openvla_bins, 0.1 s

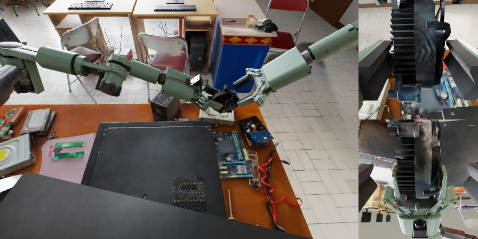R 189 -81 562, -71 39 58, -7 79 -61, 74. L 131 -69 583, 92 28 27, -6 79 -62, 47. Base. Head 12 52. Camera 708, 1 -61 -79

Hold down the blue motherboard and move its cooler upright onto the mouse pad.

137 126 129 128 133 124 254 114 136 129 121 123 139 15 128 128 128 128 128
